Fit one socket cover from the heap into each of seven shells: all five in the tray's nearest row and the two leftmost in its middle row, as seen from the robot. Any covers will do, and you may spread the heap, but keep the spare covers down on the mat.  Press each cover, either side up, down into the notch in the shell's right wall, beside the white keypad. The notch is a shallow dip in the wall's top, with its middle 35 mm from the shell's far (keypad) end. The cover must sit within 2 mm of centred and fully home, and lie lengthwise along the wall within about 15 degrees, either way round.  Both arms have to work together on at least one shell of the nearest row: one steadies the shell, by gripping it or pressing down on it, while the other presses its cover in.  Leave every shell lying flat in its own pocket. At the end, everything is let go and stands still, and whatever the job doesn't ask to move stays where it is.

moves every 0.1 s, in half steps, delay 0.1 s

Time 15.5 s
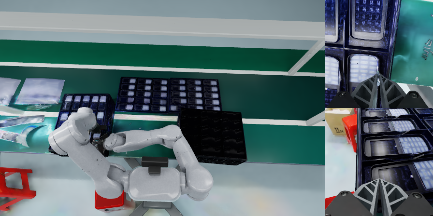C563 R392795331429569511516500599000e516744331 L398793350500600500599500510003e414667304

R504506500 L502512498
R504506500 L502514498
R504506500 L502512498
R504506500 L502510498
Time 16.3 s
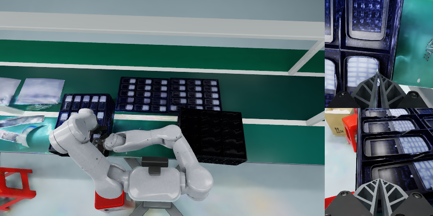C563 R392795331429569511516500599000e516744331 L398795350500600500599500510003e413668306

R504506500 L502504498
R504506500 L502504498
R504506500 L502504498
R504506500 L502504498
R504506500 L502504498
R504506500 L502504498
R504506500 L502504498
R504506500 L502504498
R504506500 L502504498
R504506500 L502504498
R504506500 L502500498
R504506500 L500498500
R504506500 L500498500500500500514
R504506500 L500498500500500500508
R504506500 L502498498
R504506500 L502500498
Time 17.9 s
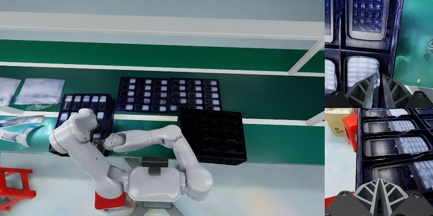C563 R392795331429569511516500599000e516744331 L398795350500600500599500510011e413668306

R504506500
R504506500
R504506500
R502500500 L500490500
R504496500 L500480500
R520466500 L500468502
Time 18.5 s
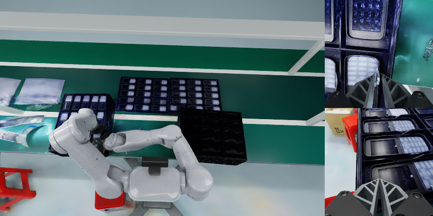C563 R392795331429570511516500599000e518743332 L398793350500600500599500511010e414667305

R536436499 L502462502
R568424506 L513456511
R600434508 L523454518
R619450520500512500500 L541462534504510500500
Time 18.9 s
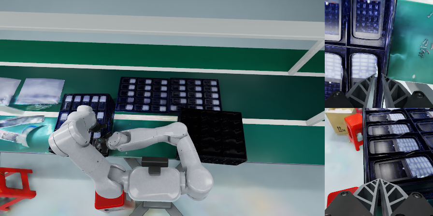C563 R403785329430570510515501599000e526741335 L400786350500600499599500511010e416664302

R624460529500522500500e611474517 L555468543506520499500
R624468525500524500500e614468510 L568472550506524499500
R628472531502524498500 L574474556506524499500e541494517
R626472529500524498500 L581496559504524498500e545504538
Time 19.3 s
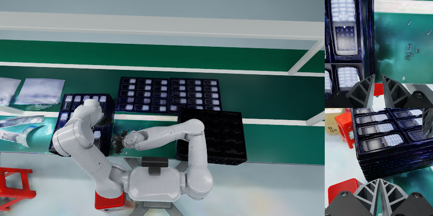C563 R431778333434572520530502595000e551738337 L413779361501600504600499496010e422663304

R626474531500524498500 L581518563504524500500
R626476535500524500500 L573558558504524498500
R627478539500526500500 L562590555504524498500
R627478545500528498500e615470445 L550612544502524500500
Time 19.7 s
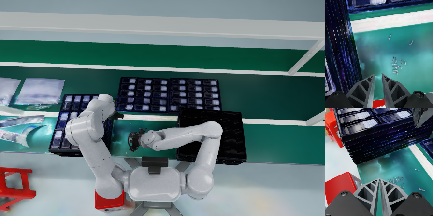C563 R454775337438574527543503590000e571735332 L426786372503600508598499481010e428667313

R624478549502526498500e610466435 L545618540502524498500
R624478557502526498500 L541622534502524498500
R626480559500526496500 L539624533502522498500
R623480565502528496500 L532610525502522498500
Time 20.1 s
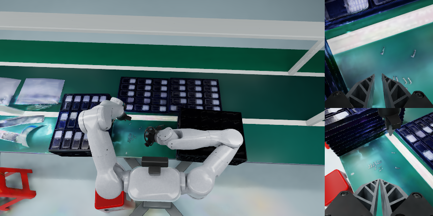C563 R481772347446576537559503580000e593729317 L436812383505599511593500463010e431684329

R621482568502528498500 L524598520502524498500
R619484570500526498500 L515570509502524498500
R618484574500528496500 L510548501504522498500
R616484578502528496500 L504522498502512500500
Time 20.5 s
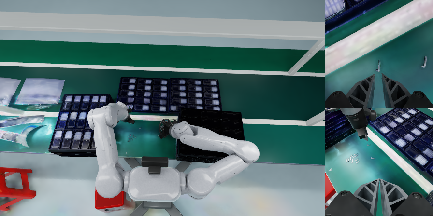C563 R505770359456578544573502569000e605726302 L439827386508599513585500447010e432696336

R614484576502526498500 L500508496
R601486567500526498500
R587486558500528496500
R559486541500526496500
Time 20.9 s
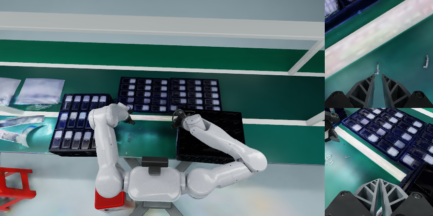C563 R523769371464579550582502557000e609724293 L439828385508599513584500446010e433697337

R540488529500524498500
R515490515502512498500e500486502
R501492506e500488502
R498490504
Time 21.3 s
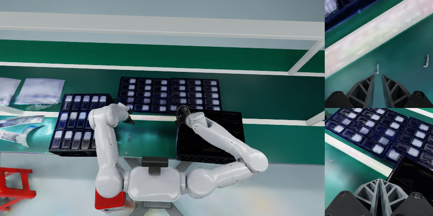C563 R530768375473580553589500545000e610723293 L439828385508599513584500446010e433697337

R498492504
R498494504
R498494504
R498494502
R498496502
hold
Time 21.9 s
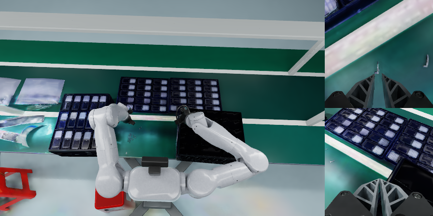C563 R530767375473580554589500546000e610722293 L439828385508599513584500446010e433697337

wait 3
L504512504
L505520508
L507522507
L509516507
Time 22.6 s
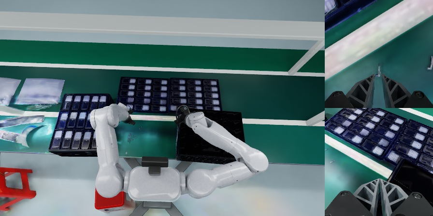C563 R529767375473580554589500546000e610722293 L439831386507599512584501446010e433700338

L508512505
L506510504
L504512502
L506512501
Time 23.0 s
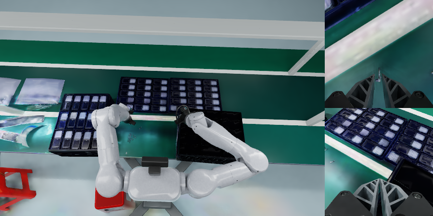C563 R529767375473580554589500546000e610722293 L439834387507599512584501446010e434702339

L506510501
L506508502
L504504502
L504502502
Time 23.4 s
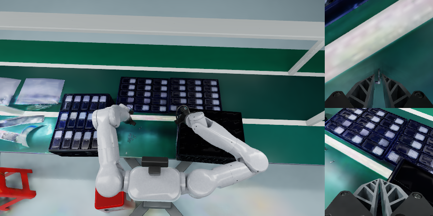C563 R529767375473580554589500546000e610722293 L439835387507599512584501446010e434704339

L504502500
L504500500
L504500500
L504502500
L504502500
L504500500
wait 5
L502500498500500498491
L502500498500500498491
hold
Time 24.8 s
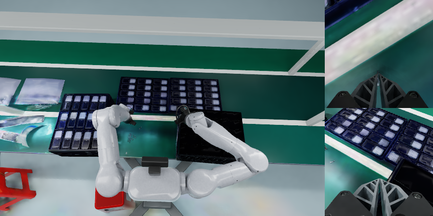C563 R529767375473580554589500546000e610722293 L440835387508599513584500446003e434703339

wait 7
L500482500
L500462500
L490422501502492502499
L480396494502484502499
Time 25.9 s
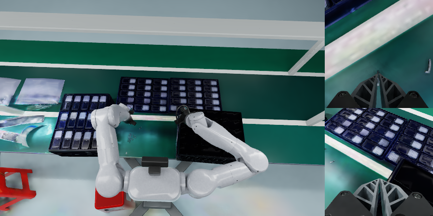C563 R529767375473580554589500546000e610722293 L441830385509599511585499447003e433699337

L471382486504480500499
L464378475504480500499
L459378468504480502499
L457378466504480502499
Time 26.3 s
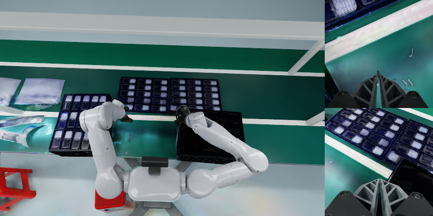C563 R529767375473580554589500546000e610722293 L436808379507599512591499459003e429680327

L449386462504480500499
L441392459504480500499
L424410451502480500499
L410426448504480500499
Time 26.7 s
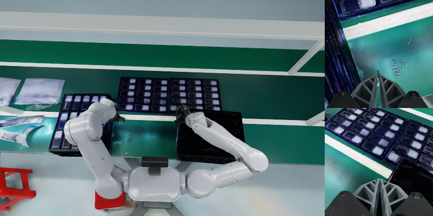C563 R529767375473580554589500546000e610722293 L423784368505599513596499472003e424665308

L394464447504478502499
L388490446502478502499
L386510444500478500499
L386518448502478500499
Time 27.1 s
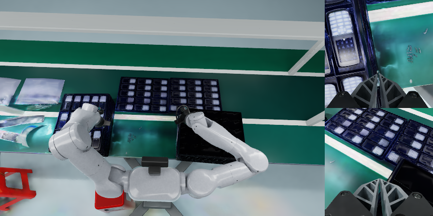C563 R529767375473580554589500546000e610722293 L404781358502599514599500485003e418661297

L399522455502478500499
L413520463502478500499
L438514475502478500499
L457510484502478500499
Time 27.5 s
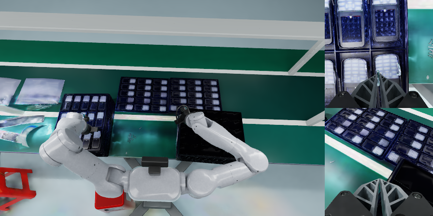C563 R529767375473580554589500546000e610722293 L387786348501599514600499499003e410663294

L476502496502488502499
L488498501
L492496505
L494496503
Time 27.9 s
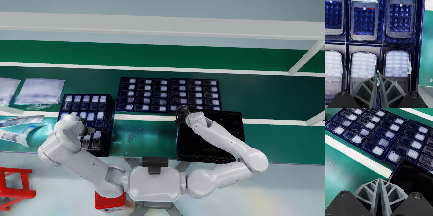C563 R529767375473580554589500546000e610722293 L383787347499599515600500506003e409664293

L494496503
L494496503
L494496503
L496498504
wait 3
L498516500
L498528500
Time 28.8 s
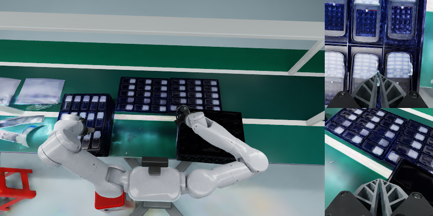C563 R529767375473580554589500546000e610722293 L382787348498599516600501507003e409665294

L502528496
L502522498
L502522500
L504520500
